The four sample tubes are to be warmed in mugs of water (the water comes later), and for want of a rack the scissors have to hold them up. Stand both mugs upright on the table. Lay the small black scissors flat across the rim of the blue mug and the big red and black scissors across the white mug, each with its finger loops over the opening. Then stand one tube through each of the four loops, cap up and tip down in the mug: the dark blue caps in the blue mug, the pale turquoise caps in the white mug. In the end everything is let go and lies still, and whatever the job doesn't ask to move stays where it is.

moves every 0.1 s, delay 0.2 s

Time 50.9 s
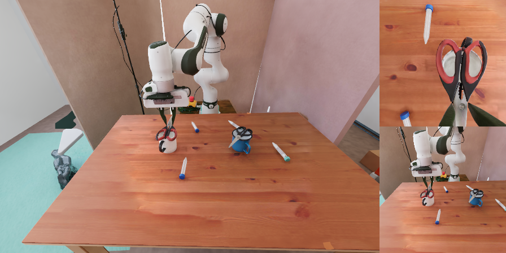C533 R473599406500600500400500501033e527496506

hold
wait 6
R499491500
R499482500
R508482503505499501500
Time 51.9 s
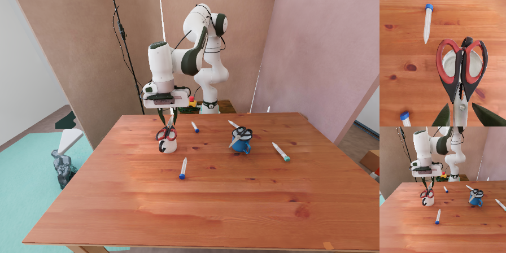C533 R473599405500600500400500501042e528496506

R516489506509498502500
R525503504515496503500
R527510505518495502500
R527514505520495502500
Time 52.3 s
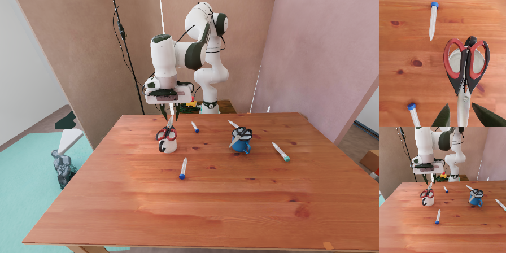C533 R477594407499600510400499498042e529497505

R527514505519495503500
R527513506518495503500
R527513505518494503500
R525514505519494503500
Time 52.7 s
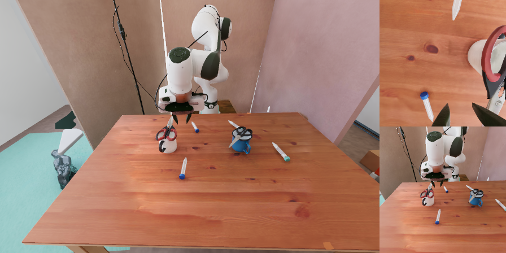C533 R491602410493591540401497488042e532503491

R524513504518495503500
R514508501510498502500
R510505501508498501500
R510503505509498501500
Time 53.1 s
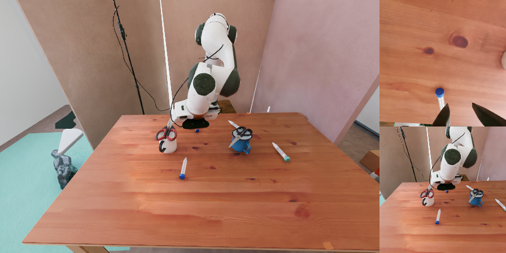C533 R501608412486579559402497480042e536510479

R514508502510497502500
R512508499507497502500
R505501501504499500500
R502499502503500500500
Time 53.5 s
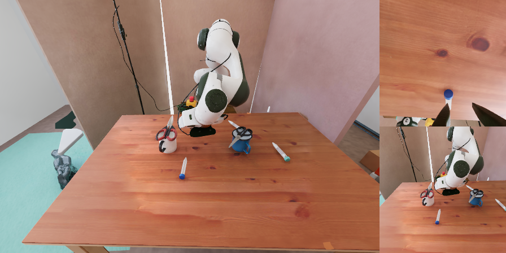C533 R506611413483572567403498477042e538515474

R504502501504499500500
R507504500505498501500
R506503500505498501500
R505501501504499501500
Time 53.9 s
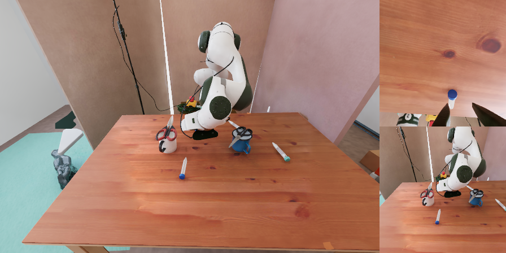C533 R508612414481567572403500475042e539518471

R503501501
hold
hold
hold
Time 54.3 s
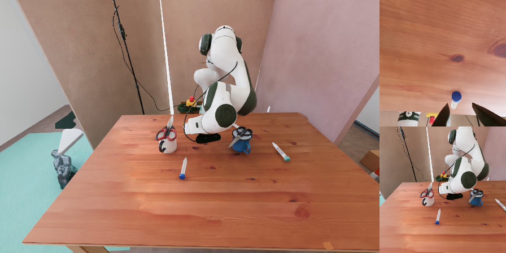C533 R510613414480564574403500474042e540520469

hold
R498503505501499500500
R497507510
R495514517
R494518521
R495514518
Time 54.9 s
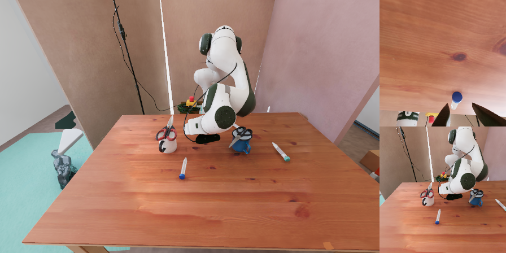C533 R509616417480563575404500474042e540519470

R496510511
R498504504
R499503504
R499502502500500500460
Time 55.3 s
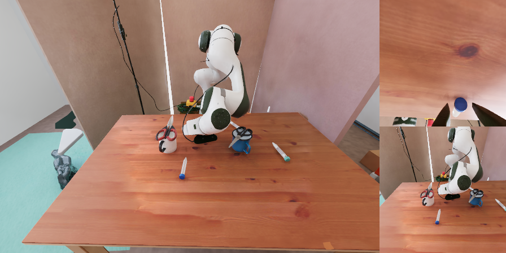C533 R507620423480564574404500473042e540517472

R500501501500500500460
R500500500500500500474
R500500500500500500480
R500500500500500500480
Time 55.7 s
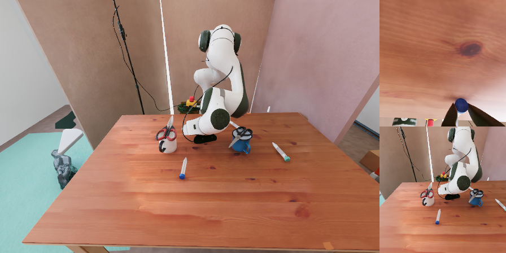C533 R507621424480564574404500473021e540516473

R500500500500500500480
R500492500
R500484500
R505475496495501501490
R511474493491503501490
R519476491487505501490
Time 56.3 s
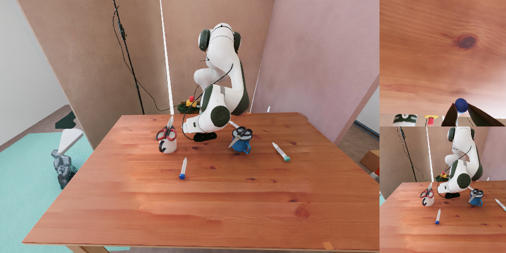C533 R507616423480564574403499474021e540514475

R522481489484507502490
R522482487483507502490
R522481488483507502490
R521480488483507502490
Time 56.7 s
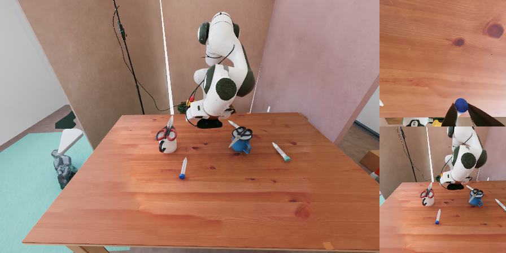C533 R514606418483578561402492483021e539506485

R521481489483507502490
R522480489483507502490
R521479488483507502490
R520478489483507503490
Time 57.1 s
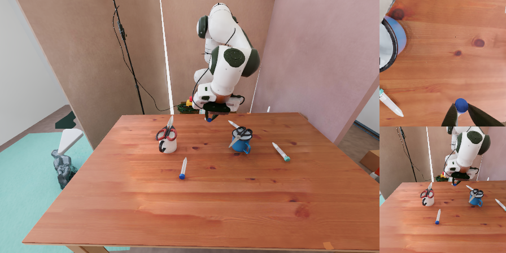C533 R523597412486590541401486496021e538499498

R519478489483507503490
R519479489483507502490
R518479488483507502490
R518478488483507503490
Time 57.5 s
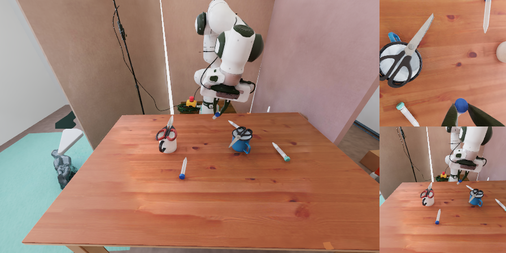C533 R532587406485597518402483511021e537494511

R520478489483507503490
R520480488483507503490
R519483487483507503490
R521487486483507503490
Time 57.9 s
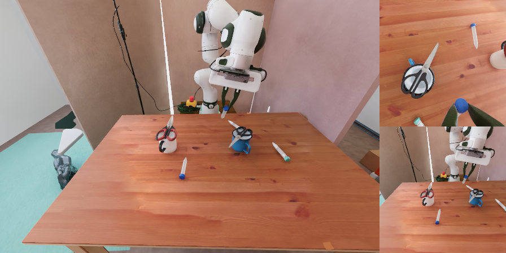C533 R540577400483598494405485526021e535492522

R523489486483507502490
R523493485483507503490
R522496485484506503490
R513499491490504502490
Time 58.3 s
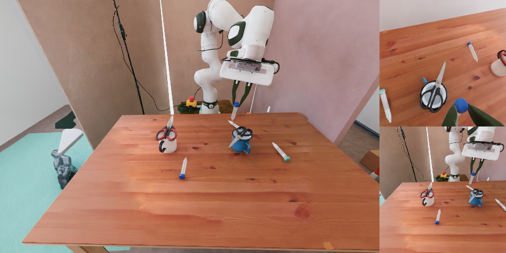C533 R549571394477593472409490539021e535492528

R510501492492503501490
R509500490492504501490
R515502491491503502490
R512502493493503501490
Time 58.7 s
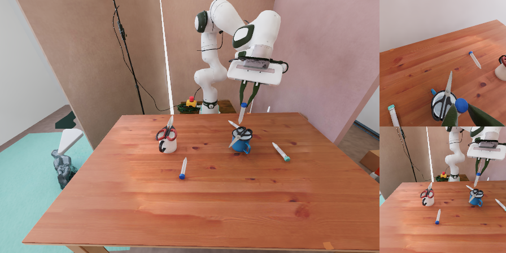C533 R556570389473587459412494547021e537492529

R505500494495502500490
R504501496497501501490
R505502495497502501490
R507502495496502501490
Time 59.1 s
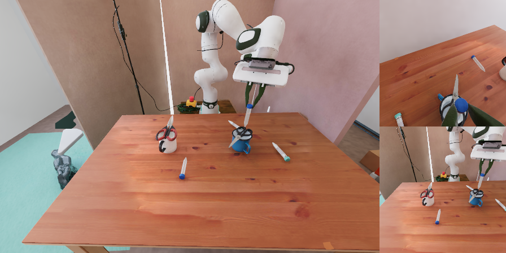C533 R560570387470583453413497550021e538492528

R506501494496501501490
R505501495496501500490
R504501497497501500490
R502501498
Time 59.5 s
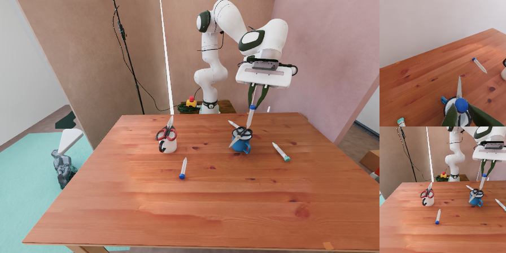C533 R562571385468580449415499552021e539492527

hold
hold
hold
hold
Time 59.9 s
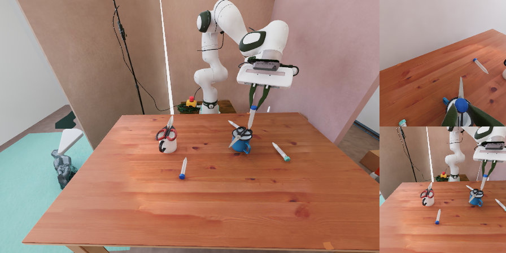C533 R563571385468579448415500553021e540492526

hold
R500507499
R500514499
R500523500
R499524500
R500526500
R500525500
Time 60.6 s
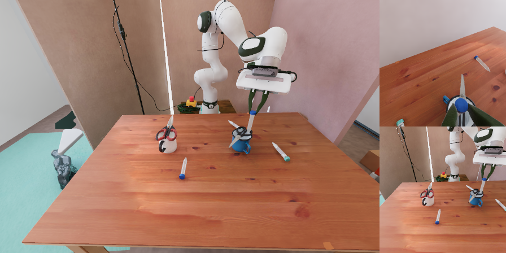C533 R563578385468579448415500553021e540492524

R500516500
R500512500
R500512500
R500517501
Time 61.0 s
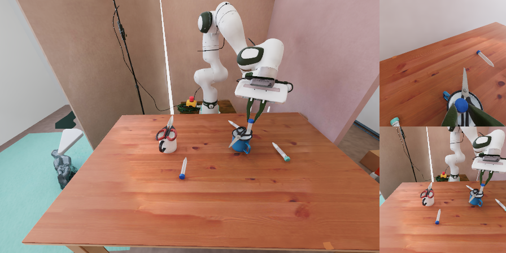C533 R563586384468579448415500553021e541492520

R499513500
R500506500
R501505500
R500507500
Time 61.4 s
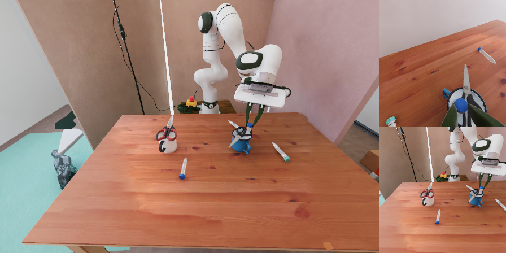C533 R563592384468579448415500553021e541493518

R499508500
R500508500
R500507501
R500504500
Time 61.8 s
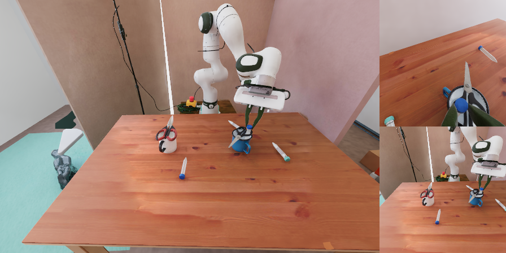C533 R563594384468579448415500553021e542493516

hold
hold
hold
hold
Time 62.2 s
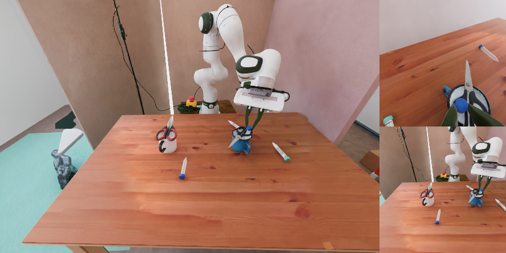C533 R563596384468579448415500553021e542493515

R500500501500500500515
R500500501500500500515
R500500501500500500512
hold
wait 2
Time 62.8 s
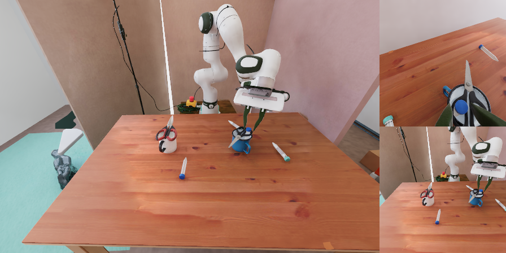C533 R563596384468579448415500553035e542493515

hold
R501491502
R503483504
R507479504503499500500
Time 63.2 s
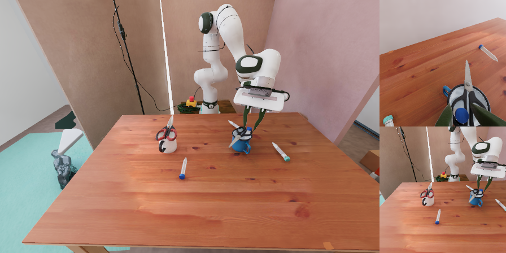C533 R563595385468579448415500553035e542493516

R511482502505497499500
R519497491510493498500
R524508484513490497500
R528517479516489496505
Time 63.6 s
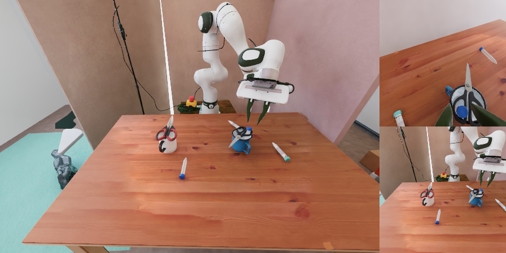C533 R567588385470581450413498549035e542493518

R527514479515489496505
R526512482515489496500
R526514483515489496500
R526516482516489496500
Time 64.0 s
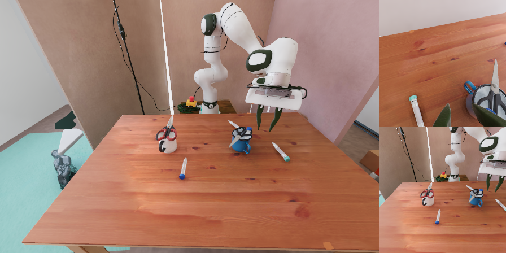C533 R578594378482592464406494533039e545496505

R527516481515489496500
R526515481515489496505
R524515483514489497505
R515509489509493498500
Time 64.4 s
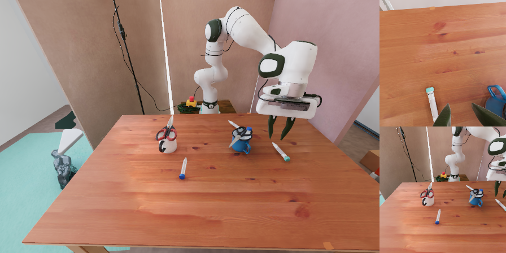C533 R589600371491598483401494516041e549503491

R513507491507495498500
R512507494507494498500
R513509491508495498500
R510509491507496498500
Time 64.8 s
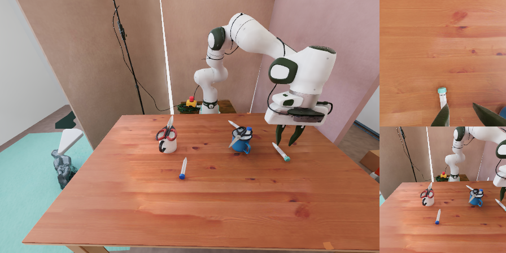C533 R595605367495600495400496504044e552512479

R507503495504497498500
R506501496503497499500
R505504498503497499500
R507506496504498499500
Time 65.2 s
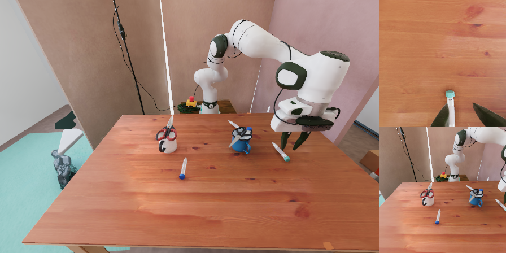C533 R599607364498600503400498498044e554519472

R506505495504498499500
R506503496504497499500
R506502497503498499500
R503502499
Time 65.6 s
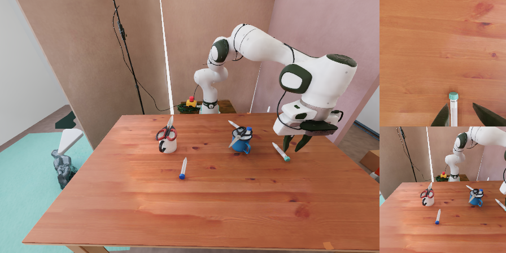C533 R601609363498600508400499494044e555524468

hold
hold
hold
R501507501
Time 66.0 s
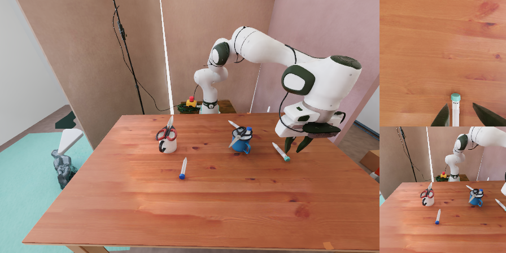C533 R601610362499600509400499494044e556526467

R501513501
R501524501
R500529501
R499524501
R499514500
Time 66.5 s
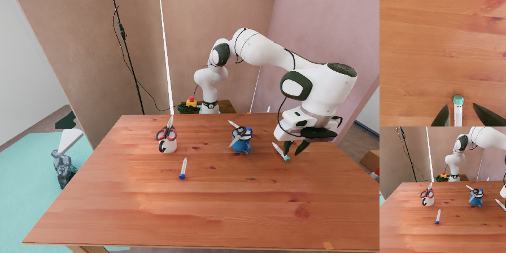C533 R602618363499600510400500494044e556527466

R500506499
R500505500
R500504499500499500460
R499502499500499500460
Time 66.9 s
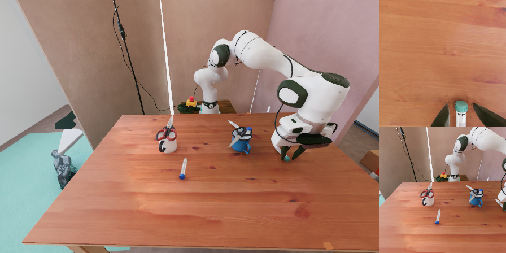C533 R602621364499600510400500494044e556528466

R499500499499500500472
R500501499500500500481
R500501500500500500481
R500500500500500500481
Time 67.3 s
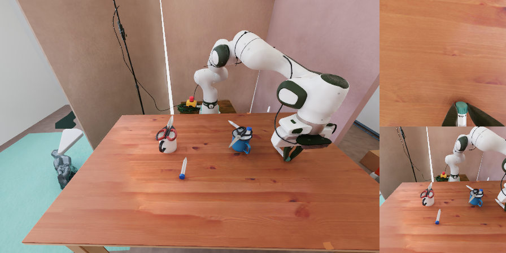C533 R602622364499600509400500493020e556528466

R500491500
R500483500
R500471501
R500466501
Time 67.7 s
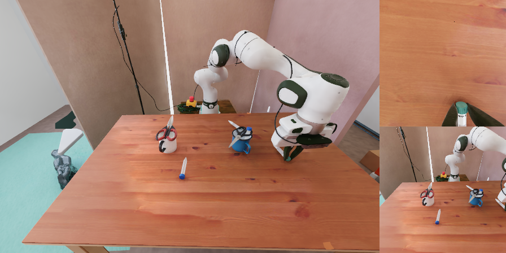C533 R602620363499600509400500493020e556527466

R500465501
R500466501
R501466501
R501466501
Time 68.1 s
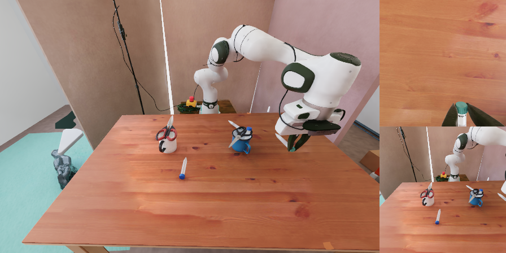C533 R601606363499600509400500493020e556525468

R498466501499499499490
R496467501498498498490
R489469503495497496490
R485471505492496494490
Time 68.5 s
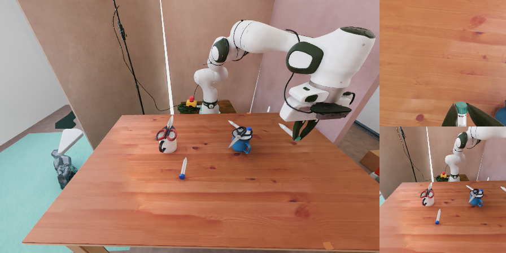C533 R601592363500600507400500492020e555522470

R480475506490495494490
R480478507490495494490
R480482505491495494490
R477485505491495494490
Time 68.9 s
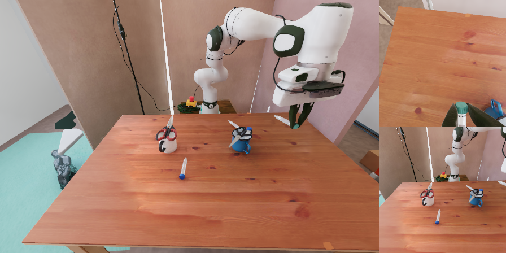C533 R594579364507600495401506485020e549510481

R474487506490495494490
R474489507490494493490
R471494508491494493490
R469496507491495494490
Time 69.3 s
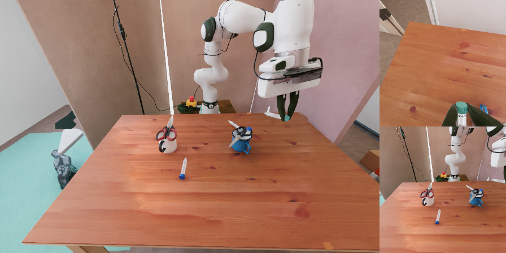C533 R584572366516597482404511476020e543501494

R468498507490495494490
R469497508490495494490
R467497508490495493490
R467498507490495494490
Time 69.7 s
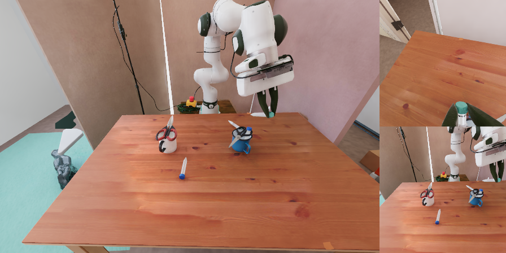C533 R569569368527591469407516466020e540495507

R468498507490495494490
R469497507490495494490
R468496507490495493490
R467497507490495493490
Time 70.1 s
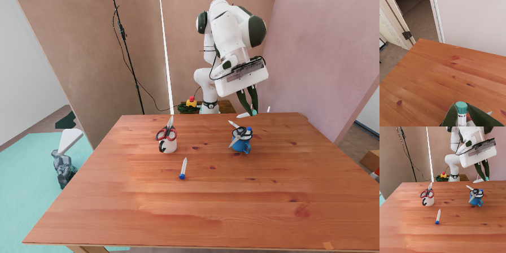C533 R557568371536584460411518458020e538493514

R468497507490495494490
R468497507490494494490
R468496507490494494490
R467496507491495493490
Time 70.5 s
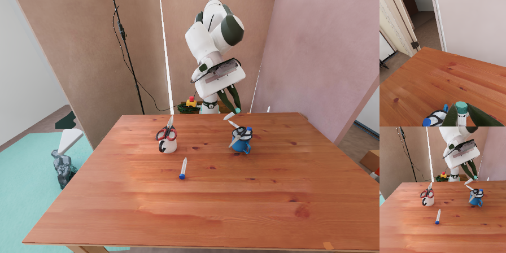C533 R543567373546574452416518448020e536493519

R468497507491495493490
R468497506490494494490
R467498505490495494490
R467498505490495494490
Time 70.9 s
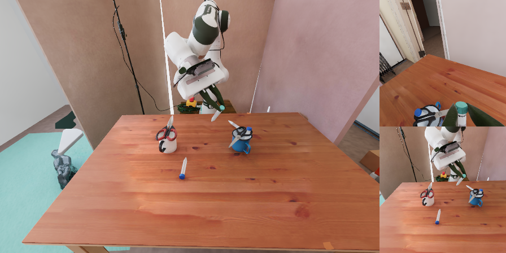C533 R528565376556563446422517439020e533493519

R468498505490495494490
R467499505490495493490
R467499504490494493490
R466499504490494494490
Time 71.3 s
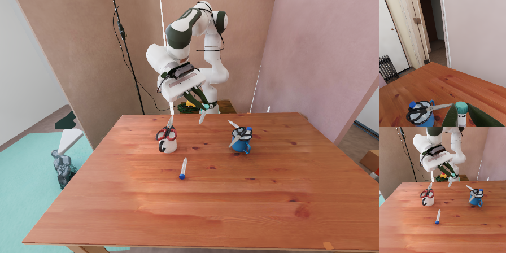C533 R514565379565550442428514432020e529494515

R466500504490495494490
R467500505490495494490
R467501506490494494490
R468500504491495495490
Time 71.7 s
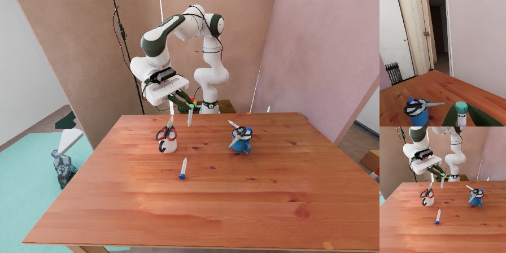C533 R500565382573535441435510425020e523497506

R480499502494497496490
R485499502495497497490
R486499502495497497490
R481501502495498497490
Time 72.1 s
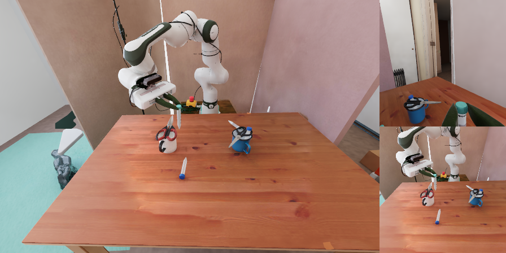C533 R490565384579524443440505420020e515503497

R484501502496498497490
R492498500498499499490
R493498500498499499490
R493499501498499499490
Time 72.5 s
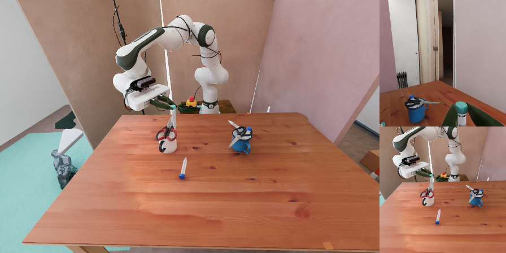C533 R483565385581517444443502418020e510507493

R491501502497499498490
R491500501497499499490
R493500501498499499490
R494499500498499499490
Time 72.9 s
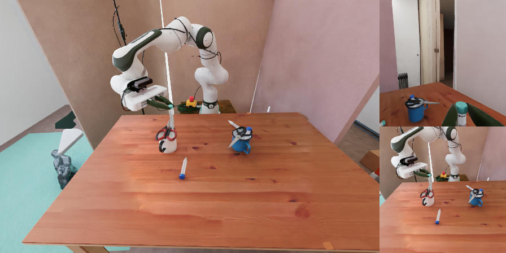C533 R481565385582515445444501417020e509508492

R496499499
R498500499
hold
hold
